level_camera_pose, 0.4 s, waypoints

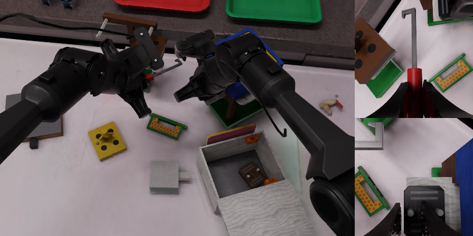R 50 619 448, -23 89 38, 86 0 51, 19. L -73 570 428, 30 80 52, 48 34 -81, 14. Camera 752, 0 86 51, 100 0 0
R513655362477589538586500551019 L482642357530580552548534419014

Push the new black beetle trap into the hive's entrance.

R514651359477589539586500551020 L482642357530580552548534419000
